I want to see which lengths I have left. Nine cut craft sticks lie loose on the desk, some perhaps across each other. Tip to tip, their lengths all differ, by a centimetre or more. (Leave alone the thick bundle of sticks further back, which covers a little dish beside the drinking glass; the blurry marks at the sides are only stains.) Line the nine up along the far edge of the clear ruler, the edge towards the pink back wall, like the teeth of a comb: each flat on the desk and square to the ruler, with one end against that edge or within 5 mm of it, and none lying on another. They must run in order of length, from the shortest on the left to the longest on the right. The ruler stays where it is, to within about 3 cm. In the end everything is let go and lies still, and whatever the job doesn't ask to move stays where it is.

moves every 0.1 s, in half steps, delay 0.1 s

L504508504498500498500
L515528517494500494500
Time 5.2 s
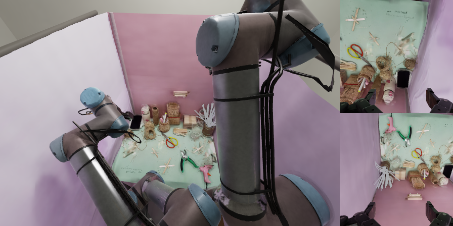C545 R555567378503589546400501505088 L436642381502589546400503498088

L534560536485502491500
L561598559475504487500
L594638575465504486500
L631674585457506488500
L667704581452506493500
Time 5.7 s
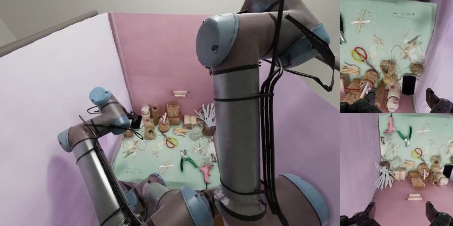C545 R555567378503589546400501505088 L442653387507593537400508499088

L640664560460504496500
L661678545460504502500
L674686526460506508500
L641648516470504508500
L652656501471506512500
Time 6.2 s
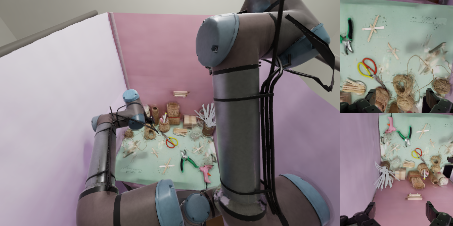C545 R555567378503589546400501505088 L465680397509598516400509500088

L650652487473506516500
L643644480477506517500
L617618477481504515500
L581580481489502511500
L547548487492502506500
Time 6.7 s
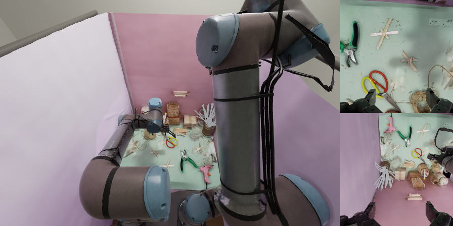C545 R555567378503589546400501505088 L486701395502600502400502502088

L526526493
L512512497
L506506498
L502504500
hold
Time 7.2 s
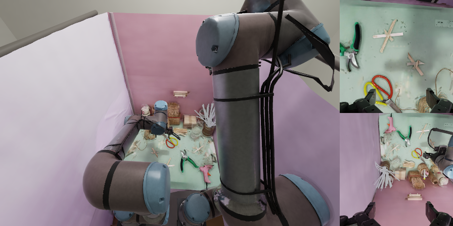C545 R555567378503589546400501505088 L490706394500600500400500502088

hold
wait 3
L500500500500500500460
L498500498500500500460
L498500500500500500460
hold
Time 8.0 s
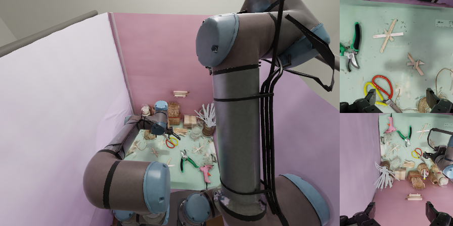C545 R555567378503589546400501505088 L491706394500600499400500502084

L500500500502500500460
L500498500502500500460
L500498500502500500474
L500498500500500500474
L500500500500500500478
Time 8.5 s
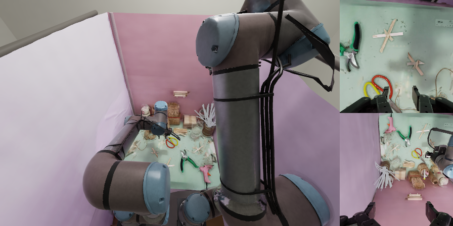C545 R555567378503589546400501505088 L490706394500600500400500502038

L500500500500500500490
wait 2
L498506500
L490520499500508500500
L478542495500520500500
L465568492500532500500
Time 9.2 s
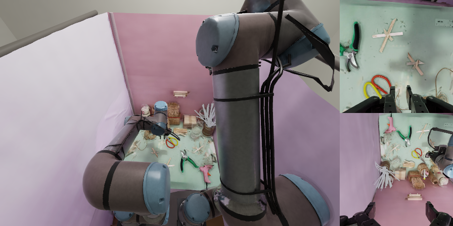C545 R555567378503589546400501505088 L490707394500600500400500503022

L453592485500544500500
L443608477500554500500
L436618470500560500500
L436620462500562500500
L437616458498562500500
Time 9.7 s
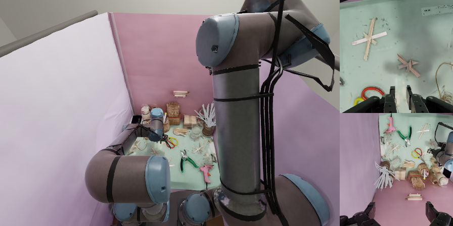C545 R555567378503589546400501505088 L483720392500600500403500526022

L445604455498558500500
L454586459498550500500
L466564466500538500500
L479542477500524500500
L487526485500514500500
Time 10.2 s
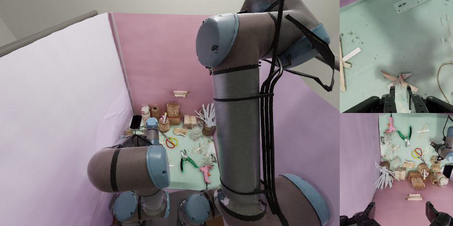C545 R555567378503589546400501505088 L475734386500600500414500552022

L494514492500506500500
L496508496
L498504498
hold
hold
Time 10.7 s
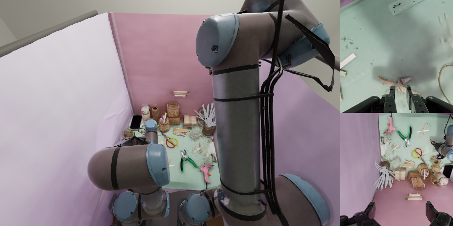C545 R555567378503589546400501505088 L474737384500600500417500555022

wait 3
L500504500
L500510500
L500514500500496500500
L498516500
L498516500
L498514500
L498514500500496500500
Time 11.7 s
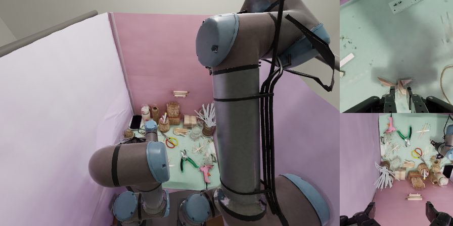C545 R555567378503589546400501505088 L474739384500600500416500554022

L500510500
L500510500500496500494
L500508500500498500494
L500508500500498500494
L500508500
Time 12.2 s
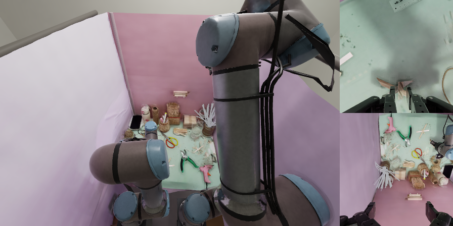C545 R555567378503589546400501505088 L474740384500600500415500553021

L500508500
L500508500
L500508500
L500508500
L500508500
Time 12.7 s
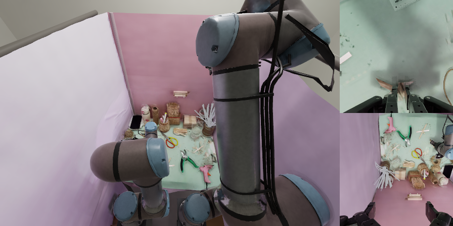C545 R555567378503589546400501505088 L474742384500600500415500553016

L500508500
L500508500
L500508500
L500506500
hold
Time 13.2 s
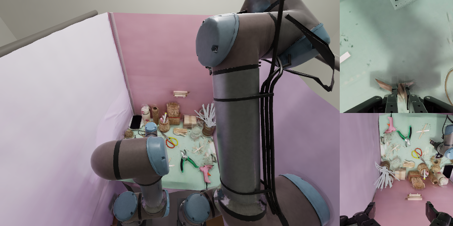C545 R555567378503589546400501505088 L474743384500600500415500553016

hold
hold
hold
hold
L500500500500500500484
L500500500500500500484
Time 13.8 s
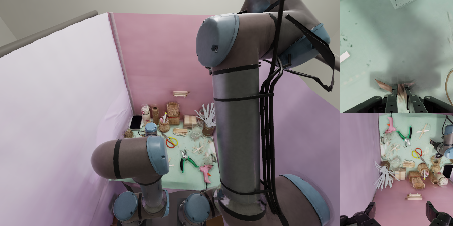C545 R555567378503589546400501505088 L474743384500600500415500553016

L500500500500500500484
hold
L500500500500500500491
L500500500500500500492
L500500500500500500492
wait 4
L500488500
L500476500
L494466498
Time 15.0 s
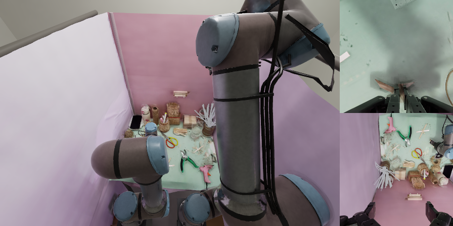C545 R555567378503589546400501505088 L474743384500600500415500553008

L490458497
L488462497
L490472497
L494482498
L496488500
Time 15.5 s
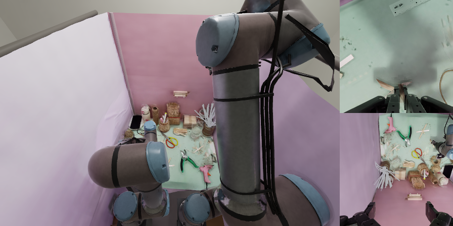C545 R555567378503589546400501505088 L472738383500600500415501553008

L498494500
L498496502
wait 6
L486500497500498500492
L449498489500490500492
L396496474500478500492
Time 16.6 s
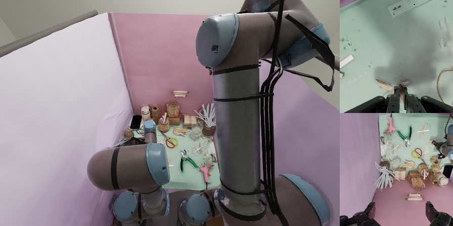C545 R555567378503589546400501505088 L471737384500600500415500552008

L343496451500464500492
L301498423500454500492
L280500396500446500492
L283504376500442500492
L304508367500442500492
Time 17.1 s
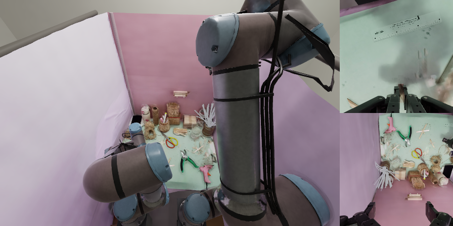C545 R555567378503589546400501505088 L448736376500600500407500536008

L340510373498448500492
L386510396498460500492
L430508428498474500492
L461506456500486500492
L483504477500492500492
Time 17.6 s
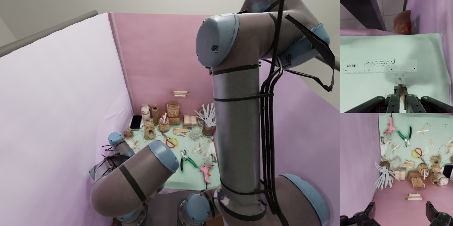C545 R555567378503589546400501505088 L425737360500600500401500512008

L493504488
L498502494
hold
hold
hold
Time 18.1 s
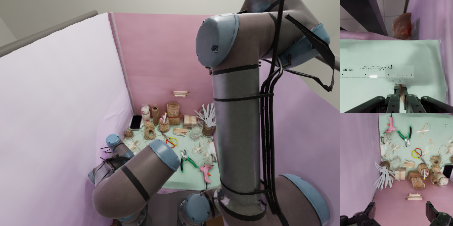C545 R555567378503589546400501505088 L423738358500600500400500510008

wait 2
L500510502
L500518500
L500522500
L500526500
L500526500
L500526500
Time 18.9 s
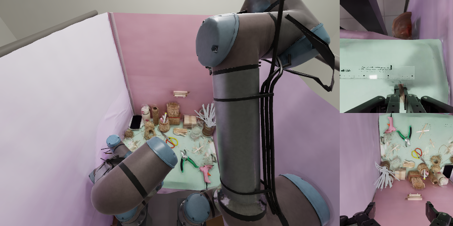C545 R555567378503589546400501505088 L423740358500600500400500510008

L500522500
L502516500
L502510500
L502506500
hold
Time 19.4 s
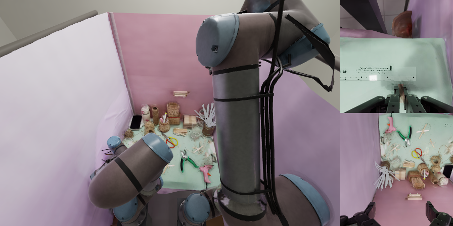C545 R555567378503589546400501505088 L423743358500600500400500510008

L500502500500500500514
L500502500500500500514
L500500500500500500513
L500500500500500500513
L500500500500500500512
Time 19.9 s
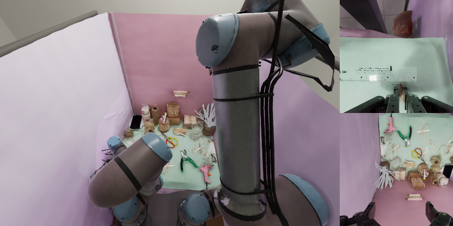C545 R555567378503589546400501505088 L423743358500600500400500510016

hold
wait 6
L500490500
L500480500
L506470500
L512462501
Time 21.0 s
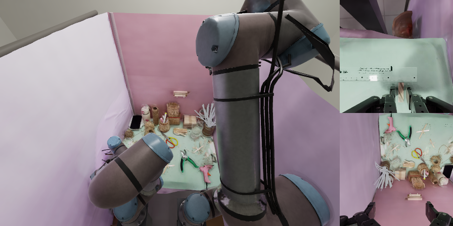C545 R555567378503589546400501505088 L424743357500600500400500510022

L512470501
L510478501
L506486502
L502492502
L500496502
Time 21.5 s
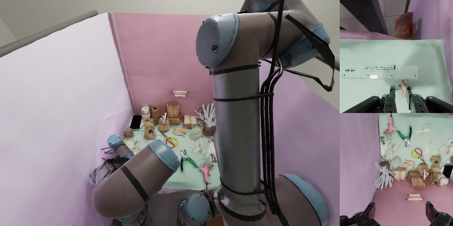C545 R555567378503589546400501505088 L425739357500600500400500510022

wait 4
L504500502500504500500
L512500505500514500500
L529500512500530500500
L549498521500550500500
L570498530500570500500
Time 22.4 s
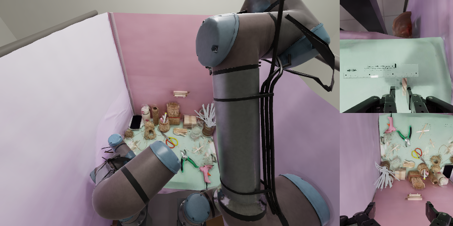C545 R555567378503589546400501505088 L427738358500600500401500515022

L592498535500590500500
L612498538500608500500
L630498537500622500500
L646498534500634500500
L660498527500644500500
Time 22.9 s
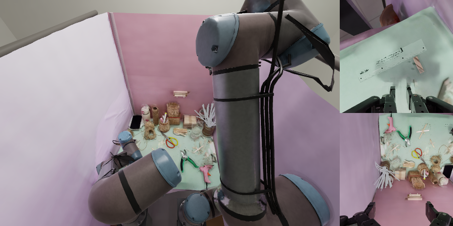C545 R555567378503589546400501505088 L441738364500600500419500559022

L669498516500650500500
L675498506500656500500
L678498494500656500500
L677498484500654500500
L673498474500650500500
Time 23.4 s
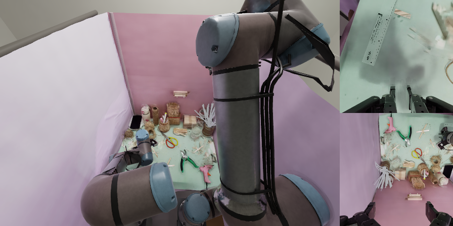C545 R555567378503589546400501505088 L466737366500600500484500599022

L662498465500642500500
L650498459500630500500
L632498456500618500500
L614500457500600500500
L590500461500582500500
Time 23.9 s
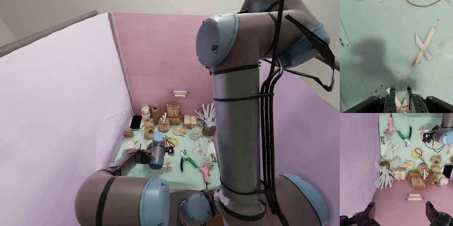C545 R555567378503589546400501505088 L489737361500600500553500585022

L564500470500560500500
L541500480500538500500
L523500489500522500500
L512502493500510500500
L506502498
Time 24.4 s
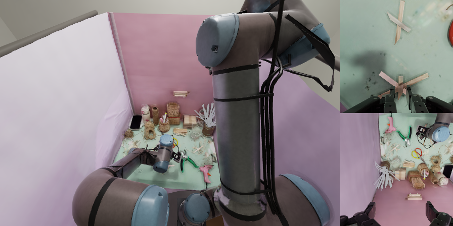C545 R555567378503589546400501505088 L499737357500600500576500565022

hold
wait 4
L498504500
L498510500
L498514500500502500500
L498516498
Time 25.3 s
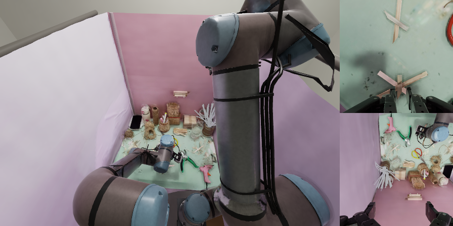C545 R555567378503589546400501505088 L499737357500600500577500564022

L500516498
L500516498
L500514498
L500512498
L500510498500500500494
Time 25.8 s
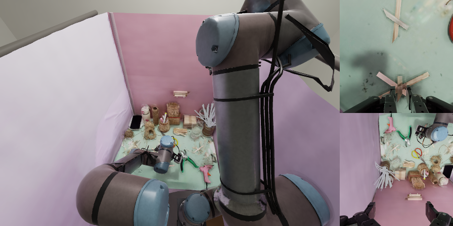C545 R555567378503589546400501505088 L499739357500600500577500563022

L500510498500500500494
L500510498500500500494
L500510498
L500510498
L500510496
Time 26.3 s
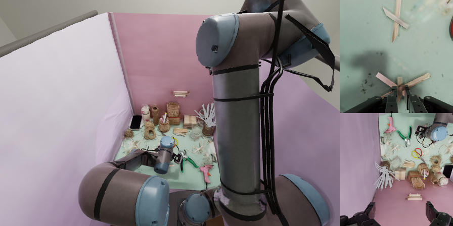C545 R555567378503589546400501505088 L499741357500600500577499563016

L500510496
L500510496
L500508498
L500508498
L498508498
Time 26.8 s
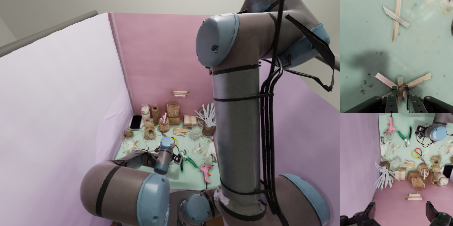C545 R555567378503589546400501505088 L499742357500600500577499563016

L498508498
L498506498
L500504498
hold
hold
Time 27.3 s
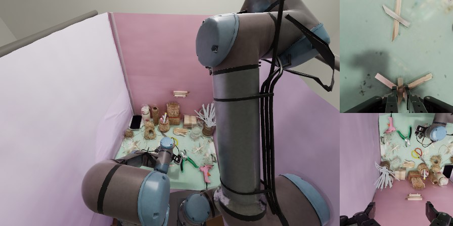C545 R555567378503589546400501505088 L499743357500600500577499563016

hold
L500502498
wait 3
L500500500500500500484
L500500500500500500484
L500500500500500500484
hold
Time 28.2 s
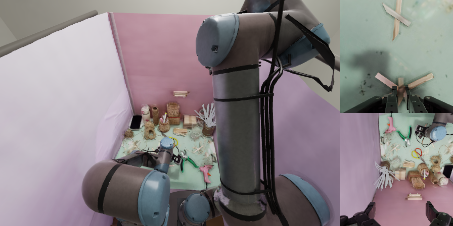C545 R555567378503589546400501505087 L499743357500600500577500563013

L500500500500500500491
L500500500500500500492
L500500500500500500492
L500500500500500500492
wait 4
L500488500
L500476500
L494466500
L488458503
L486464503
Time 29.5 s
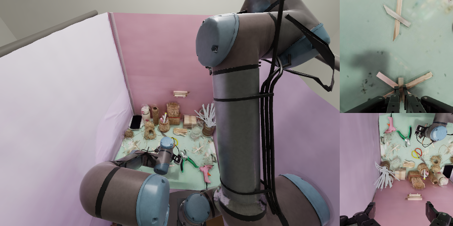C545 R555567378503589546400501505087 L499741357500600500577500563008

L488472503
L492482502
L496490502
L498494502
L498496502
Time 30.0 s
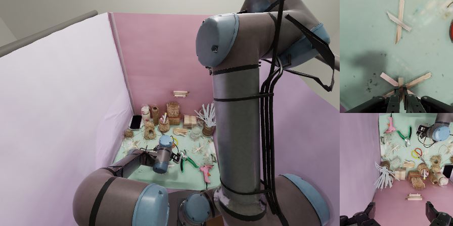C545 R555567378503589546400501505087 L498738357500600500577500563008

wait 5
L498502502500498500492
L488502507500488500492
L473502514498474500492
L455502523498454500492
L433502528498436500492
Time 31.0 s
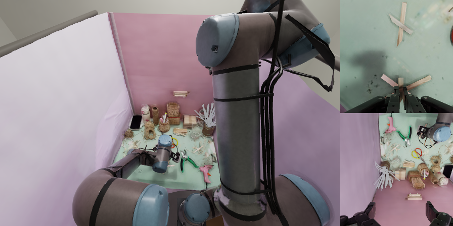C545 R555567378503589546400501505087 L496737358500600500574500567008

L414500533498416500492
L396500536500400500492
L380502535500386500492
L366502534500374500492
L353502528500364500492
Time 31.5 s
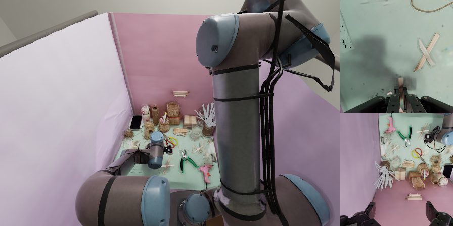C545 R555567378503589546400501505087 L483737363501600500539500592008

L347502521500356500492
L340502513498352500492
L340502503498350500492
L341502493498350500492
L345502485498354500492
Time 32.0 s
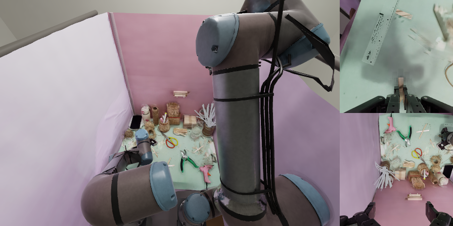C545 R555567378503589546400501505087 L460737367500600500466500594008

L352504476500360500492
L364504472500368500492
L376504467500378500492
L392502466500390500492
L410502467500406500492
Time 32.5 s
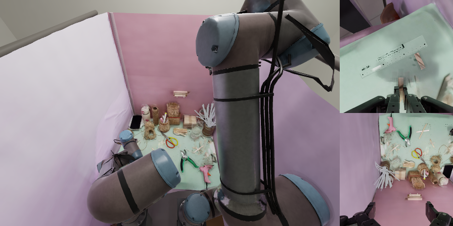C545 R555567378503589546400501505087 L438737364500600500412500548008

L428502472498424500492
L449502477498446500492
L469502484498466500492
L483502489500480500492
L492502494500490500492
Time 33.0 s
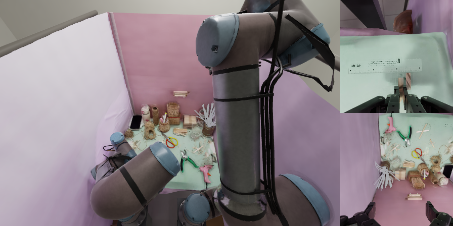C545 R555567378503589546400501505087 L428738360500600500401500513008

L498502496
hold
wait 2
L500510500
L500518500
L500522500
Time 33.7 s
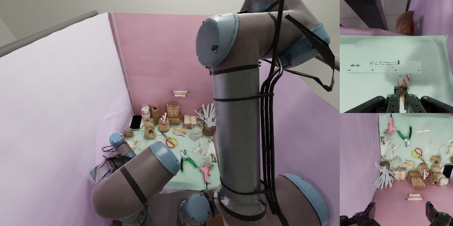C545 R555567378503589546400501505087 L427738360500600500401500510009

L500526500
L500526500
L500526500
L500524500
L500518500
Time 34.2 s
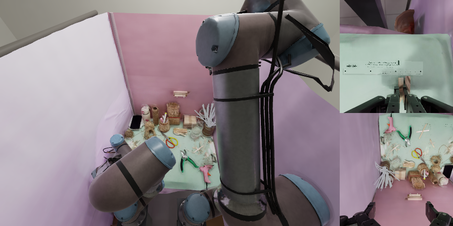C545 R555567378503589546400501505087 L427742360500600500400500510009

L500512500
L500506500
hold
L500502500500500500514
L500500500500500500513
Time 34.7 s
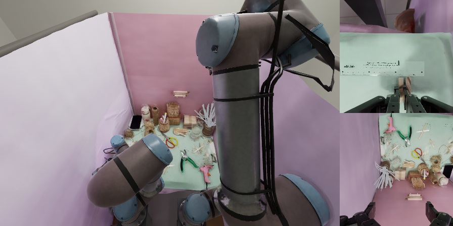C545 R555567378503589546400501505087 L427743360500600500400500510009

L500500500500500500513
L500500500500500500513
L500498500500500500512
hold
hold
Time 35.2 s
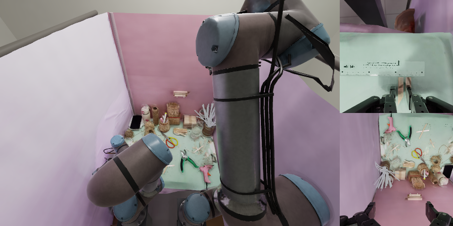C545 R555567378503589546400501505087 L427744360500600500400500510022

hold
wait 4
L500490500
L500480500
L506472504
L512466507
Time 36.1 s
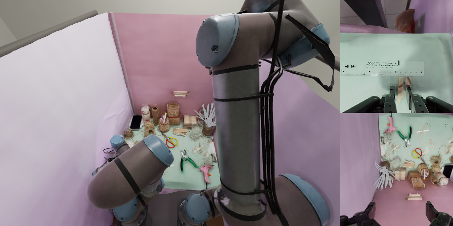C545 R555567378503589546400501505087 L427742360500600500400500510022

L512472507
L512480505
L508488504
L504494502
hold
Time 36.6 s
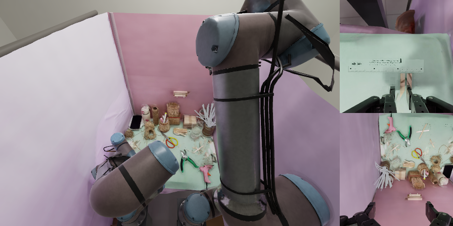C545 R555567378503589546400501505087 L429739361500600500400500510022

hold
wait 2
L506500504500506500500
L519498517500524500500
L542496538500550500500
L569494558500578500500
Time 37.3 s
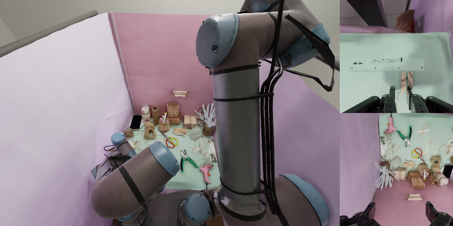C545 R555567378503589546400501505087 L430738361500600500401500513022

L599494578500606500500
L629494591500628500500
L654496595500644500500
L674498592500652500500
L683500580500650500500
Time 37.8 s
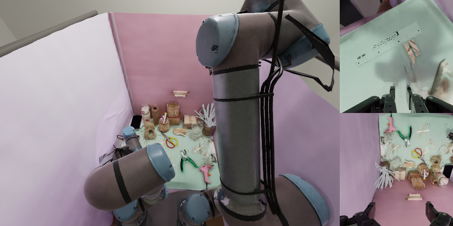C545 R555567378503589546400501505087 L445737373500600500423500563022

L680502566500638500500
L661502549500618500500
L626502533500590500500
L583502519500560500500
L549502511500534500500
